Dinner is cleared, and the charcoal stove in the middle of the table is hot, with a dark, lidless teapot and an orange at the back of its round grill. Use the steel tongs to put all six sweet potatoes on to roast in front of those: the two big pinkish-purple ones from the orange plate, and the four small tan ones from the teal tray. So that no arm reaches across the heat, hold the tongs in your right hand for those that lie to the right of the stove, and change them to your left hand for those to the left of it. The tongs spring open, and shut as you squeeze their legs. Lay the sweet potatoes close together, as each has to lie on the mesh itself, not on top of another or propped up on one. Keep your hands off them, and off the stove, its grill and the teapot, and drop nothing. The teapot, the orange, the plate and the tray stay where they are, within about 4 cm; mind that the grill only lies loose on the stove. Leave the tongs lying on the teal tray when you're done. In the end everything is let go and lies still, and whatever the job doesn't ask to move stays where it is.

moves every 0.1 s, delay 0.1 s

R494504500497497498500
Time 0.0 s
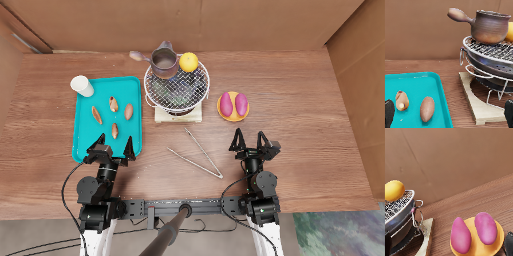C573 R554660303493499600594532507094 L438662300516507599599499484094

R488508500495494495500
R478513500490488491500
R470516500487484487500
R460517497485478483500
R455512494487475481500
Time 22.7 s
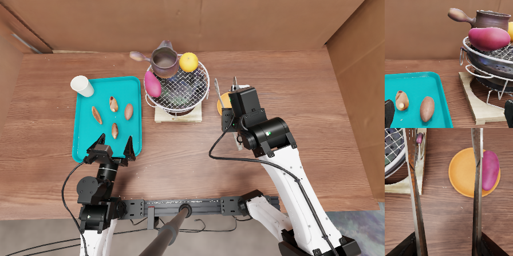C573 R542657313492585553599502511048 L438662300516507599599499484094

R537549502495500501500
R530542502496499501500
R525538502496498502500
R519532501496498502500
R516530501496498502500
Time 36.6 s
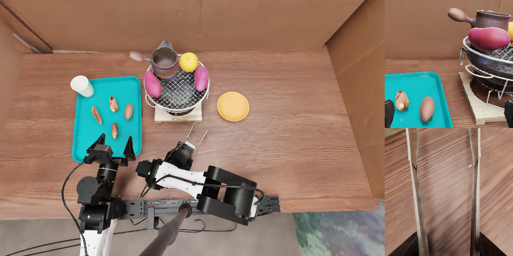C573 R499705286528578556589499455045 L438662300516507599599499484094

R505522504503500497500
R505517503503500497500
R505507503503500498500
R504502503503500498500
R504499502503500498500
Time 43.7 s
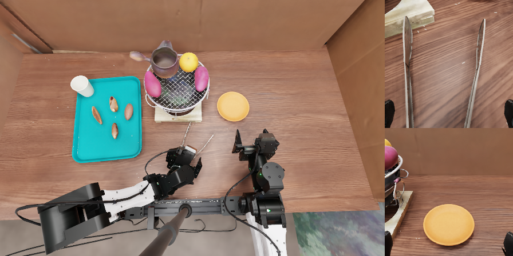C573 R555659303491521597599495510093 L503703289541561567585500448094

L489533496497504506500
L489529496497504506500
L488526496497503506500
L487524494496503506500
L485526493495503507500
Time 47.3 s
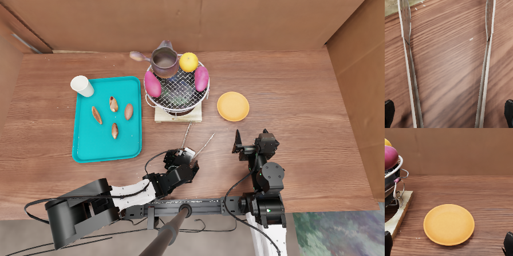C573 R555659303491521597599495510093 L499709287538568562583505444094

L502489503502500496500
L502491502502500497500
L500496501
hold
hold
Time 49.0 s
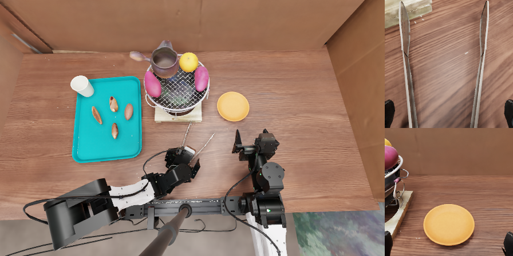C573 R555659303491521597599495510093 L501707289542564564583501444094

L497518500499500503500
L497518500499500503500
L497518499498500503500
L497516499498500503500
L497514499499500503500
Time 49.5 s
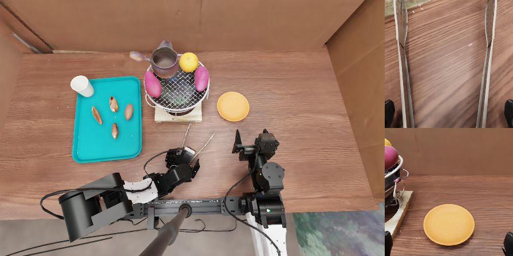C573 R555659303491521597599495510093 L501711289541564564583501445094

L497513499499500503500
L497512499499500503500
L497509499499500503500
L497508499
L497507499
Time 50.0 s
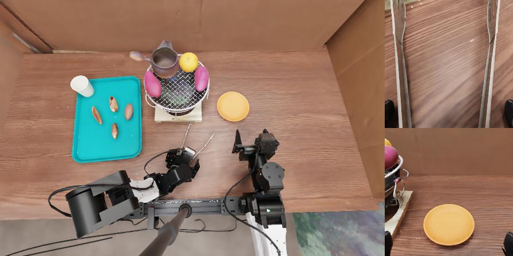C573 R555659303491521597599495510093 L501713289541564564583502445094

L497507499
L498506500
L499504500
L499503500
L499503500
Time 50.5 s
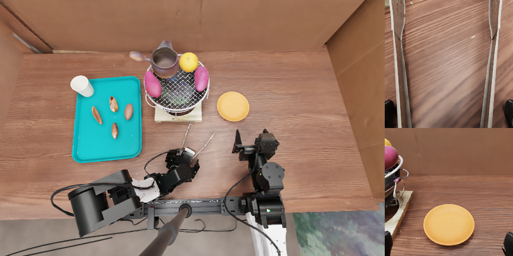C573 R555659303491521597599495510093 L501714289541565564583502445094

L499502500
L499502500
L499502500
L499502500
L499502500
L499502500
L499502500
L499502500
L499502500499500501460
L499502500499500501460
L499500500500500500471
L498500500500500500487
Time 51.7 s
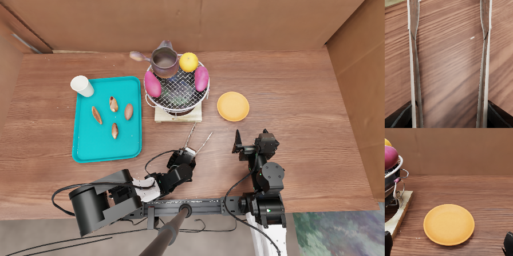C573 R555659303491521597599495510093 L501714289541565564583502445049

L498501500500500500493
L498501499
L497502499
L497501499
L497502499
L497502499
L497502499
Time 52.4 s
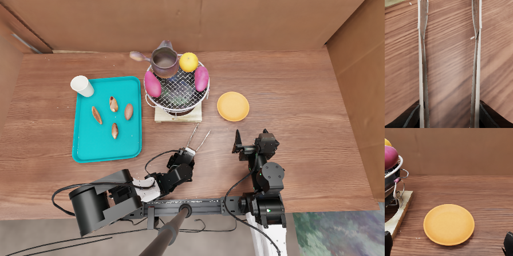C573 R555659303491521597599495510093 L501714289541565564583502445044

L498502499
L499501499
L499501499
L499490499501500498500
L499478499503500495500
L501460500505500494500
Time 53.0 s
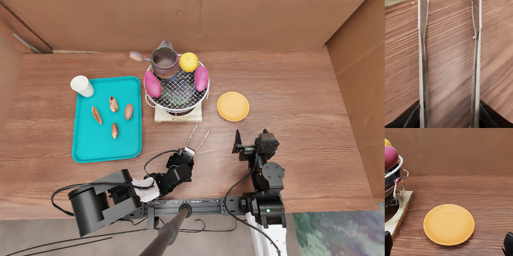C573 R555659303491521597599495510093 L499714289540566564583503445044

L507444502507500493500
L509433501509498490500
L507430499509496489500
L490438487505492489500
L476443478501488488500
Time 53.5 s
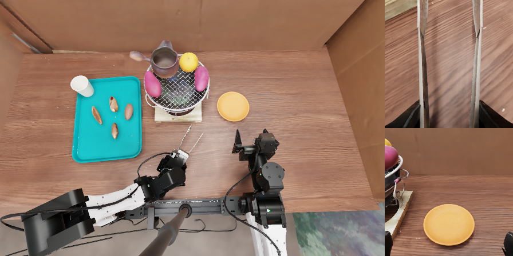C573 R555659303491521597599495510093 L490705284534570563582510444043

L462445485499483486500
L452449494497479486500
L448453513496477486500
L450453528495478486500
L459452542496484486500
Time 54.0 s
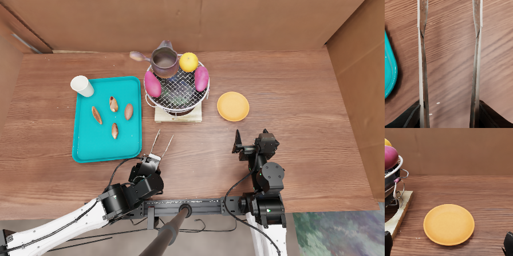C573 R555659303491521597599495510093 L458695279512579560595509470043

L465456549496492489500
L472461551498500492500
L477465553499505495500
L483466553502506495500
L484464554505505496500
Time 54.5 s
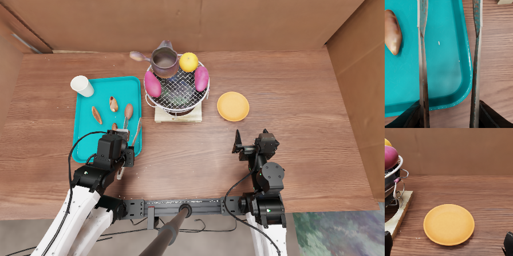C573 R555659303491521597599495510093 L436692293503589545600502490043

L487465549507504497500
L488463547509503498500
L492464541510502499500
L494466537511501499500
L499468529511501498500
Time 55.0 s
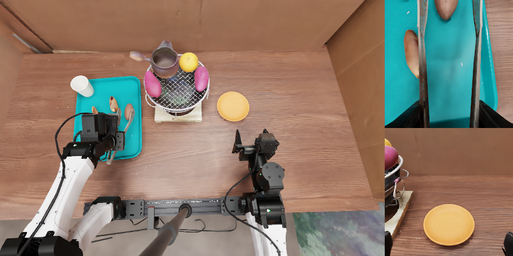C573 R555659303491521597599495510093 L429691303503592539600500490043

L501469525512501498500
L504469523512501498500
L504469523512501499500
L504469523512501499500
L504469523512501499500
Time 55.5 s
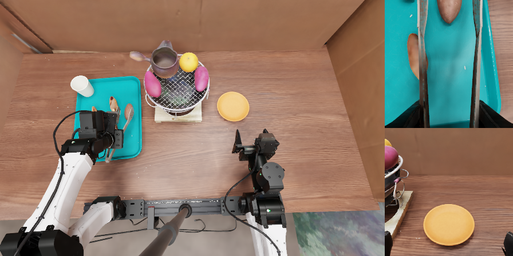C573 R555659303491521597599495510093 L428690304504592540599500490043

L504473519510501499500
L503482511507500499500
L502489505504500499500
L502493502
L502496502
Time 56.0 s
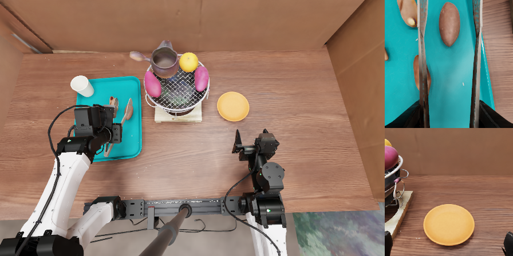C573 R555659303491521597599495510093 L429683309505588547599500489043

hold
hold
hold
L500508500499500500500
L500517500497500500500
